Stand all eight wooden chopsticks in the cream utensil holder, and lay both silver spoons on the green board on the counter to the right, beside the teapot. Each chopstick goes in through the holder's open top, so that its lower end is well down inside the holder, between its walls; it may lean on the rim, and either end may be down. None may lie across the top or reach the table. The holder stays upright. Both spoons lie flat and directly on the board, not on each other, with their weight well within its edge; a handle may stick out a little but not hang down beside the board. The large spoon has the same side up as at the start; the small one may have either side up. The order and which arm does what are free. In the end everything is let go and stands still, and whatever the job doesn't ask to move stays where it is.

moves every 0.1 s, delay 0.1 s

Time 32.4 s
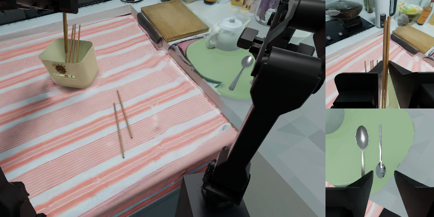C551 R574601377516596523583500444039 L417574419520555581597499477008

hold
hold
L501498500
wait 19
L500509502
L500518505
L500535503
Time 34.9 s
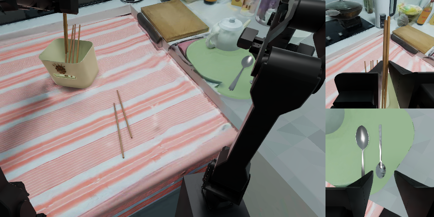C551 R574601377516596523583500444039 L417576420520554582597499477008

L500546501
L500551500
L500548500
L500540500
L500534500
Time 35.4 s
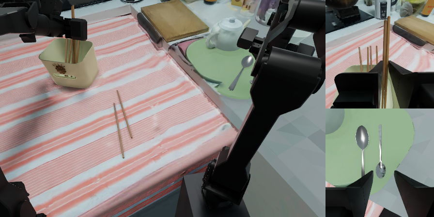C551 R574601377516596523583500444039 L417599420520554581597499477008

L500523500
L500515499
L500507500500500500522
L500502500500500500522
L500500500500500500519
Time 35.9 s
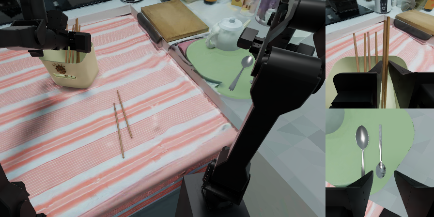C551 R574601377516596523583500444039 L417606419520554581597499477031

hold
hold
hold
hold
hold
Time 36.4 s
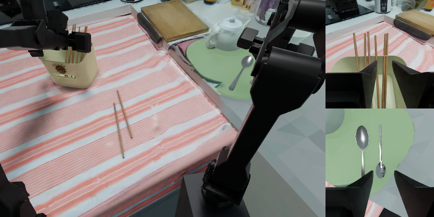C551 R574601377516596523583500444039 L417606419520554581597499477028

L506495491498499500500
L511490483497499500500
L524490465490496499500
L531491451484493499500
L538498441477490499500
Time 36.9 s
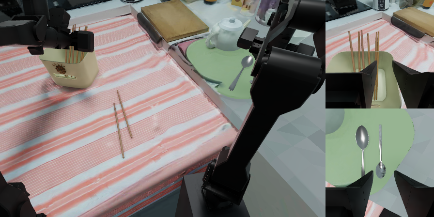C551 R574601377516596523583500444039 L425602407516564575598497482028

L539506438473488499500
L538515438469487499494
L537520439468486499494
L535528442468486499500
L534534444469487499500
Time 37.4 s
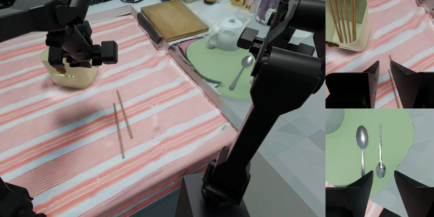C551 R574601377516596523583500444039 L442606378504591540600494504022

L530542452472488499500
L527547458476490499500
L518546471483492499500
L511542482488495499500
L504530492494498500500
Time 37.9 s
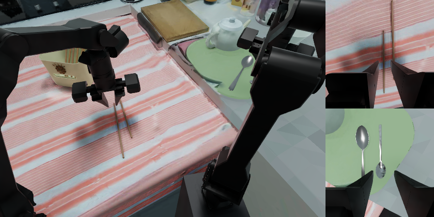C551 R574601377516596523583500444039 L454627357499600501597500523022

L502521496
L501510499
L500504500
hold
hold
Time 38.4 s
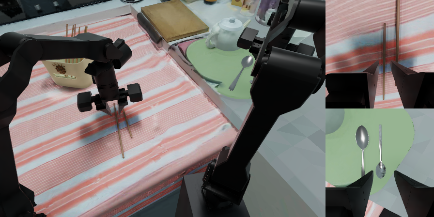C551 R574601377516596523583500444039 L454634355499600497597501524022

L500506501
L500513502
L500516501
L500515500
L500510500
L500506500
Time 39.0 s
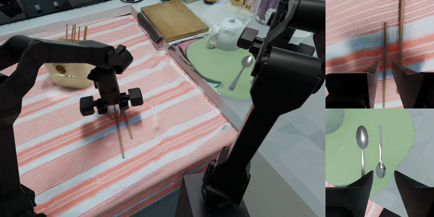C551 R574601377516596523583500444039 L454641356499600497597501524022

L500502499500499500478
L500501500500499500478
L500501500500500500492
hold
hold
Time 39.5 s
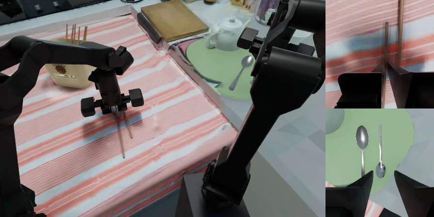C551 R574601377516596523583500444039 L455641356500600498597501524003

hold
L498490501
L497480502
L490463513506502500498
L485450522512505500498
L478444530517507501498
L475444534519508501497
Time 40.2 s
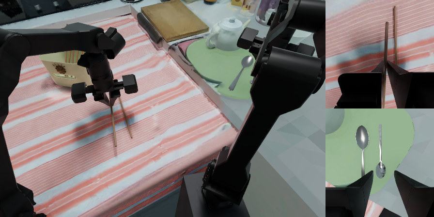C551 R574601377516596523583500444039 L449623364500600510598498519003

L472447536522509501498
L470448539524510501498
L470450540525511501498
L469450541525511501498
L468452543525511501498
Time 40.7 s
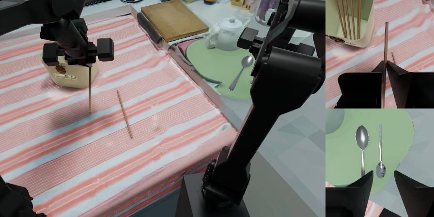C551 R574601377516596523583500444039 L436601382504590544600495502003

L467453544525510501498
L465456544523510501498
L465459545522509501498
L466464545519508501498
L466469544516507501498
